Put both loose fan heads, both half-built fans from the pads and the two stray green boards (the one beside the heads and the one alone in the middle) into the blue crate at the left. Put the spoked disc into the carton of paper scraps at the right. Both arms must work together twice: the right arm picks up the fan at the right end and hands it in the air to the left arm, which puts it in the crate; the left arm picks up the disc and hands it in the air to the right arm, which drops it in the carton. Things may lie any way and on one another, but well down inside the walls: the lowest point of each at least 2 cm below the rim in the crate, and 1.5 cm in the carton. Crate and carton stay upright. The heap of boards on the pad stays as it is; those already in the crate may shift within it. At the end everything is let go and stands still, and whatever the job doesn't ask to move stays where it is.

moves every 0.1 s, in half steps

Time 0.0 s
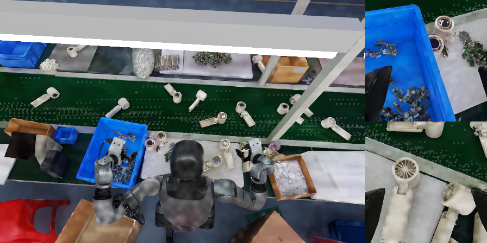C560 R582742353473562574594500534082e584737288 L445727343536564568590494458082e436710272

L509510509504502500500
L517522521508506498500
L532536529517514498500
L538546533524520499500
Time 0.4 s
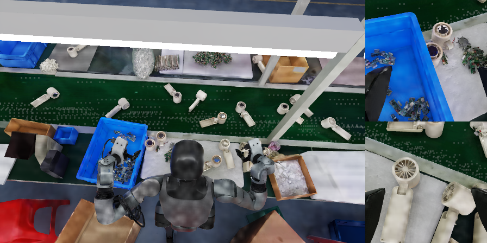C560 R582742353473562574594500534082e584737288 L448730346540557571588497453082e436715273

L548554539529528501500
L555558545530532503500
L567560552526536508492
L577560558522536509492
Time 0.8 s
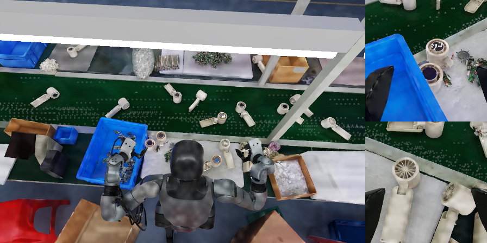C560 R582742353473562574594500534082e584737288 L457739356552544573579508439076e435726278

L585558570509538518500
L586558578499538525500
L573552569483532530500
L555548558475524532500
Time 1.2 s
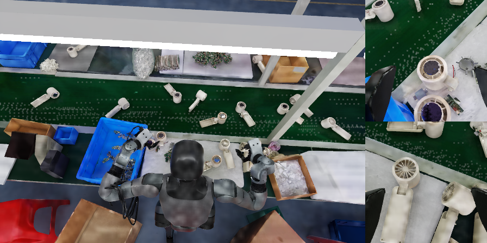C560 R582742353473562574594500534082e584737288 L472746370559553561561520423074e430724297

L533540537471514527500
L518536523471508523500
L509532509475504517500
L505528506477504518500
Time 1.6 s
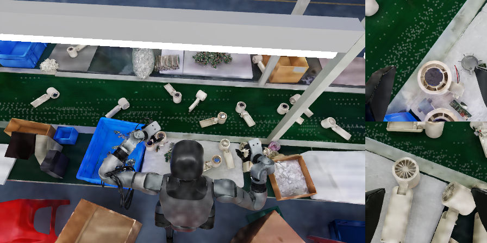C560 R582742353473562574594500534082e584737288 L477749375556567550552519417074e431715312

L502530504474506519500
L498526505474508524500
L489530505469508533500
L484528508469510537500
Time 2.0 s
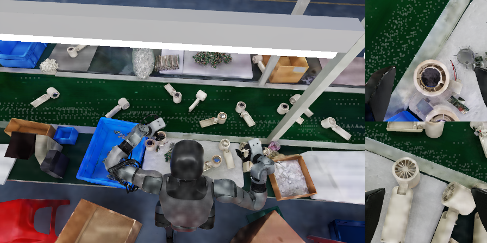C560 R582742353473562574594500534082e584737288 L479751377550579535543512411074e434716323

L477524507467512542500
L469526504464512546500
L464522499467512542500
L461522497470512539500
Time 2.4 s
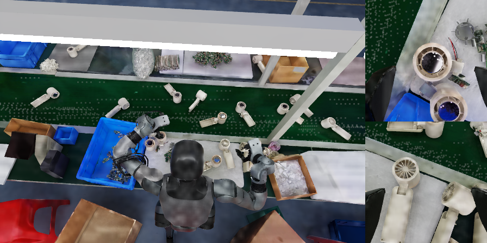C560 R582742353473562574594500534082e584737288 L476755378532594513533502406074e441714333

L468518498479510530500
L479514499488510521500
L487504502496506511500
L496494506502504504500
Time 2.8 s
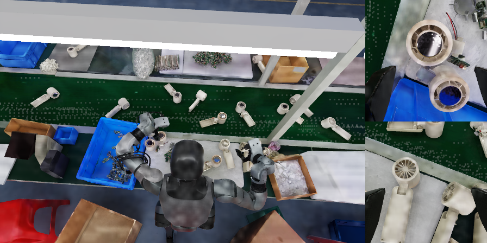C560 R582742353473562574594500534082e584737288 L472759376521598502529496404074e443713336

L503486510
L503486510507502501500
L503484510507502501500
L504484509507502501500
L503484510
L503484510
L503484510
L503486510
L504486509
L504484509
L504486509
L504486509
L504484509
L503484507
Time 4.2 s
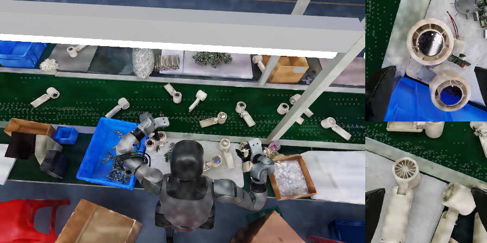C560 R582742353473562574594500534082e584737288 L472760376521598502529496404074e444713336

L503486510
L503484510
L503484510
L504484509
L504484509
L503484510
L503484510
L503484510
L504484509
L515500513506502499500
L525520515506502499500
L526538516
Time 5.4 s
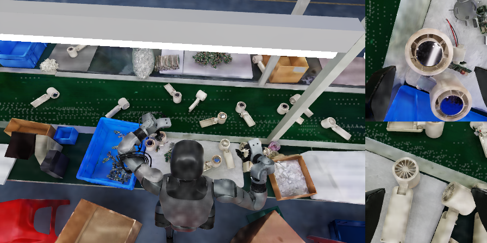C560 R582742353473562574594500534082e584737288 L475763377521598502526496404074e445715337

L517542516506498499500
L511534514506498499500
L511524513506500499500
L506508513506500499460
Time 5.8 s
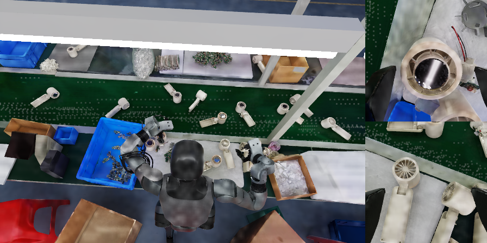C560 R582742353473562574594500534082e584737288 L477770378521598503528497404067e447720338

L503498510504500500460
L502492508504500500460
L503492507504500500460
L503492505504500500460
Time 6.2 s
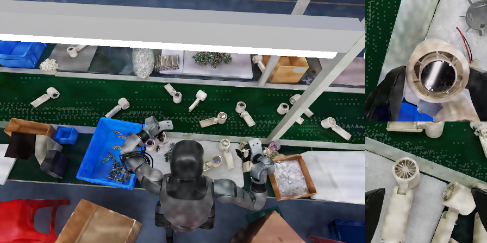C560 R582742353473562574594500534082e584737288 L477771378521598504528498404055e447720338

L503492505502500499460
L503466505
L503438505504498500490
L496394502513494498490
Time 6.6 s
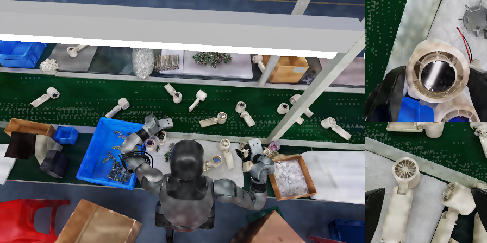C560 R582742353473562574594500534082e584737288 L477764379521598505529499404055e446717337

L492370497515490495490
L474352488529482486490
L457352481539476479490
L415384475536466478490
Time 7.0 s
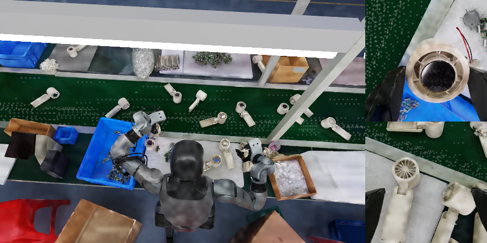C560 R582742353473562574594500534082e584737288 L468741377525594524543511411055e439708330

L390416475528464480490
L368464488512462488490
L367490500501464493490
L366530511493464499490
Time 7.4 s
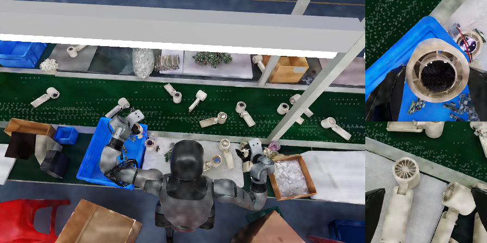C560 R582742353473562574594500534082e584737288 L445738374524592532565510424055e433705317

L358558513487464506490
L369582514486468509490
L382594513487470511490
L407586509492476511490
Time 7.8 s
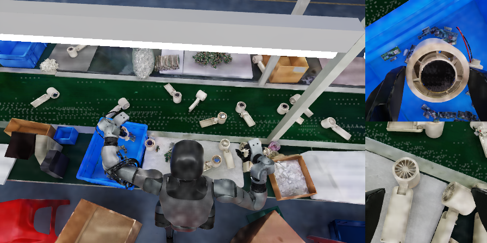C560 R582742353473562574594500534082e584737288 L424754376515595527578505437055e433711320

L423574506494480512490e511528528
L448554503498488510490e509518518
L467542500501492506490
L485522501502498504520
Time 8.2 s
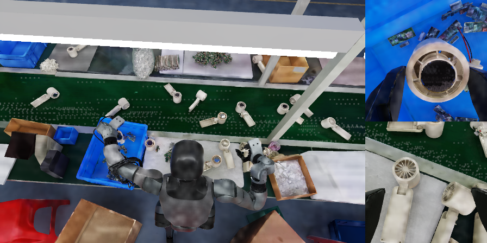C560 R582742353473562574594500534082e584737288 L416765376509596526581508443056e435715324

L493504503503498501520
L497494504503500501516
L499496503
L499494503
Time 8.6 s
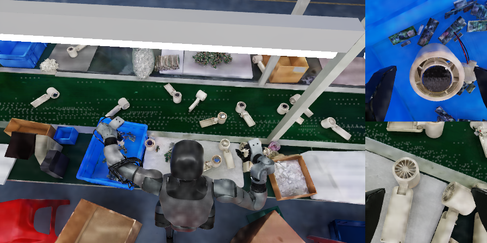C560 R582742353473562574594500534082e584737288 L416765376508596526582508443073e435716324

L496494502
L498494501
L499494503
L499494503
L498494501
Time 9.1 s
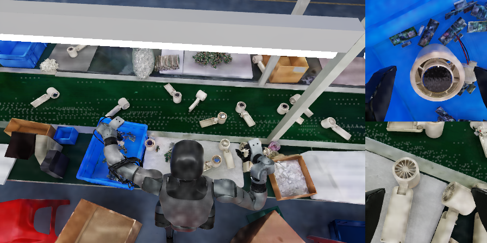C560 R582742353473562574594500534082e584737288 L416765377508596526582509443073e435716324

L500496500
L500496500
L498494501
L496492502
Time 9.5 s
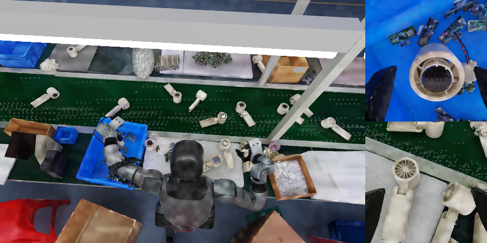C560 R582742353473562574594500534082e584737288 L416765377508596526582508443073e435716324

L496494502
L496494502
L499494503
L499494503
L499494503
L499494503
L499494503
L499494503
L498494501
L498496501
hold
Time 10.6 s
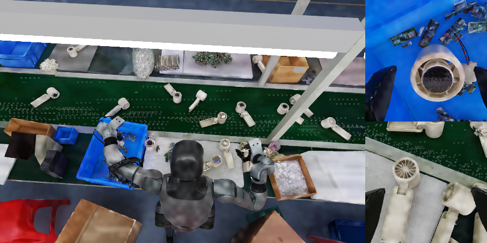C560 R582742353473562574594500534082e584737288 L416765377508596527581509443073e435716324

hold
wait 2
L508478498502502499500
L516458497503504496500
L551432500507512492500
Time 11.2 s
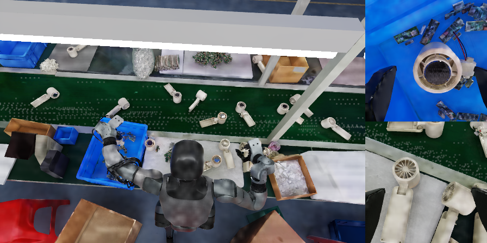C560 R582742353473562574594500534082e584737288 L416760376508596528581510442073e434713322

L580420506510518489500
L618420510513528489500
L641428512513534489500
L657450504511540499500
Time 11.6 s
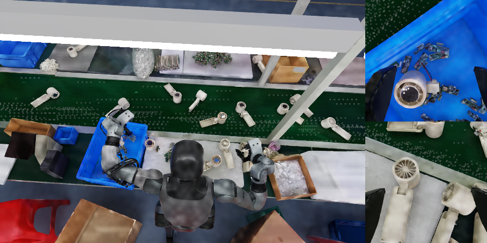C560 R582742353473562574594500534082e584737288 L436746378519593533571510430073e433708320

L659468499510544506500
L656500487503550521500
L648524480498554532500
L602548468492550548500
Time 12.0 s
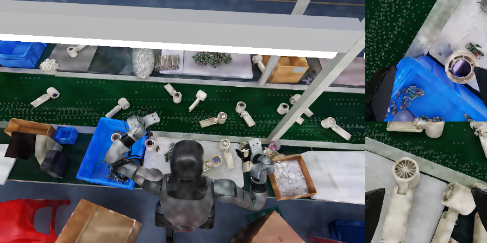C560 R582742353473562574594500534082e584737288 L465746376518594528542518411073e437709327

L565558460485548556500
L517560456480542556500
L489556459478540555500
L469546464479536548500
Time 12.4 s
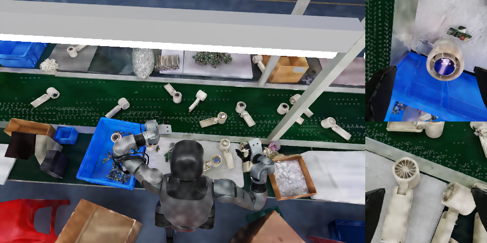C560 R582742353473562574594500534082e584737288 L468755369492599515512515402073e442708334

L469534473482534540500
L474524484486526527500
L480518492491520518500
L493510499495512509500e503488501
